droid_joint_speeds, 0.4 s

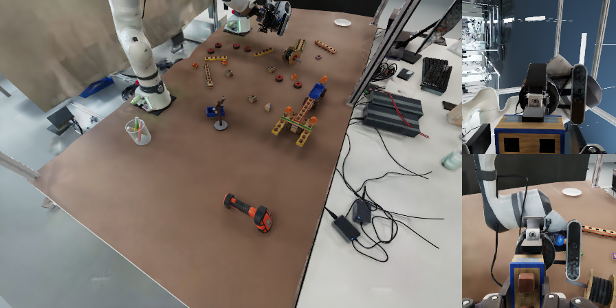R joints 59 10 4 -117 113 165 -125, 328 116 304, 15 86 -49, 99 -15 3, 32. L joints -7 27 -13 -141 -102 70 78, 333 125 295, -14 -87 48, 7 47 88, 80. Camera 821 -1087 765, -29 48 -83, 87 49 -2

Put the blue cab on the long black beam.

[-0.02, -0.07, 0.00, -0.07, -0.03, -0.01, 0.02, 1.00, 0.07, 0.06, 0.08, 0.01, 0.14, -0.06, 0.03, 0.10]
